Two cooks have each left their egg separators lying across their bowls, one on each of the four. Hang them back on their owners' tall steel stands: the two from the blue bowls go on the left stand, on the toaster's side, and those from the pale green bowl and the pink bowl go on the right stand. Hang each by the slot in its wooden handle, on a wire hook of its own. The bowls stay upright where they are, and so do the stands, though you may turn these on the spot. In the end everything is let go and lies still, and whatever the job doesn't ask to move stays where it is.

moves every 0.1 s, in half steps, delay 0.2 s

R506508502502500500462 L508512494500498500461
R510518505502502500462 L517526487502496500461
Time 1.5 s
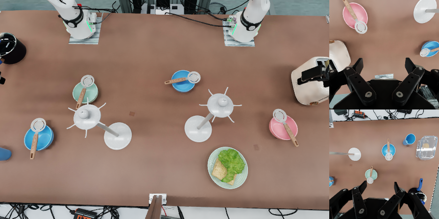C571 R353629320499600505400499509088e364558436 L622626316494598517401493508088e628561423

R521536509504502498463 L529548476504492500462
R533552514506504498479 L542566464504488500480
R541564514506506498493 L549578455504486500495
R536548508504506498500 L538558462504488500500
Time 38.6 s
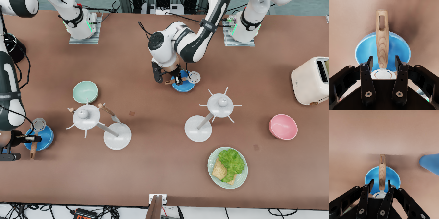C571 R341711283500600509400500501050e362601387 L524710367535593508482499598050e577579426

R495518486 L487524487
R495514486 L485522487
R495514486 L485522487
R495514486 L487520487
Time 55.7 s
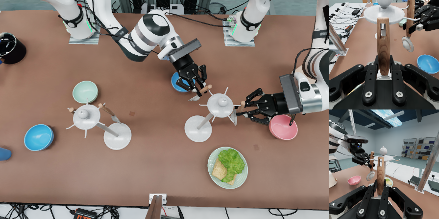C571 R538646315553524418416502446024e411585416 L566646298413550498499502600024e617568411

R507512478 L480504497
R507510480 L482506497
R505508482 L484506497
R505506486 L486506497
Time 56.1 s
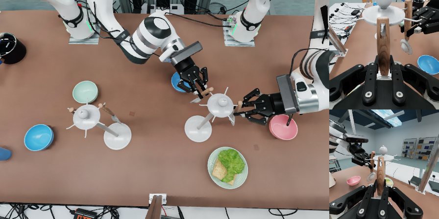C571 R540648313553524418416502446024e412588414 L563646298413550498499503600024e616568411

R503506488 L486506497
R503506490 L488506497
R500504492 L490504497
R500504492 L490504497
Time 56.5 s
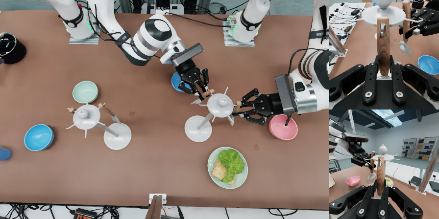C571 R540648312553524418416502446024e413589413 L563647298413550498500503600024e616568411

R498504492 L490504495
R498504494 L492504496
R498504494 L494504496
R500502496 L498504496
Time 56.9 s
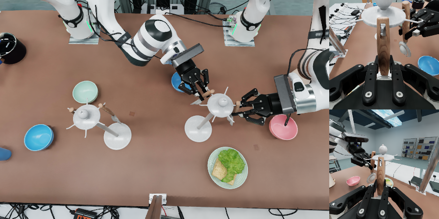C571 R540648311553524418416503446024e413589413 L562647299413549498499503600024e616568411

L502504496
L502504496
L502504496
L502504496
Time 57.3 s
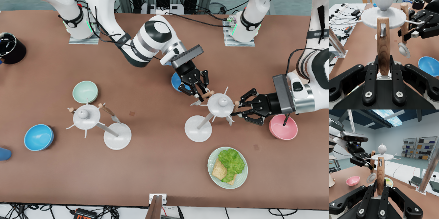C571 R540649311553524419416503446024e413590413 L561647298413549498499503600024e616568412

L500504496
hold
hold
hold
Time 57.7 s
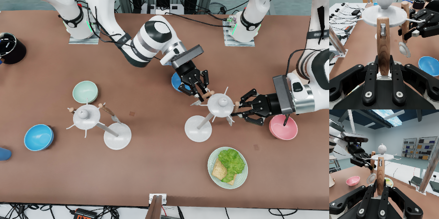C571 R540649311553524419416503446024e413590413 L562647298413550498499503600024e615568411

hold
hold
hold
hold
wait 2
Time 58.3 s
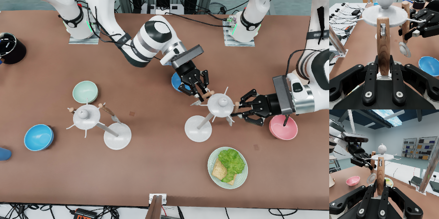C571 R540649311553524419416503446024e413590413 L562647298413550497499503600024e615568411

hold
hold
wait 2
R498500500500500502526 L502498502500500500526
R498500500500500502526 L502498502500500500526
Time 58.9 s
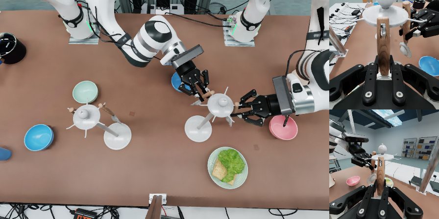C571 R540649311553524419416503446024e413590413 L561647298413550498499503600024e615569411

R498500500500500500526 L502498502500500500526
R498500500500500500518 L502500502500500500517
R498500500500500500506 L502500502500500500505
hold
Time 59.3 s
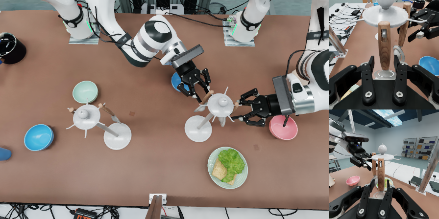C571 R540648311553524419416502446050e413590413 L561647298413550498499503600050e615569411

hold
hold
hold
hold
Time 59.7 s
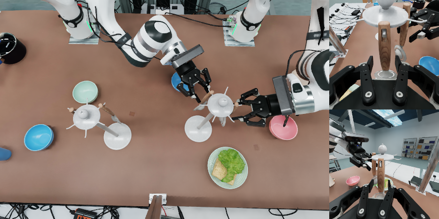C571 R540648311553524419416502446050e413590413 L561647298413550498499503600050e615569411

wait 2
R493498510 L512494503
R487494521 L524488503
R471484542 L548470505
R456474566 L568454504
R447466577 L574446506500498498500
